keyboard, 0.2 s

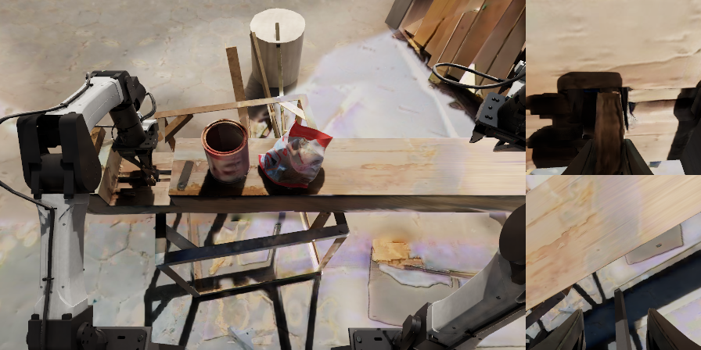R 426 492 359, 10 98 16, 86 0 -50, 41. L -324 724 453, 4 97 -24, 100 -4 0, 18. Camera 703, -1 87 50, 100 1 0

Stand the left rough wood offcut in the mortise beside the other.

L> f6 x18
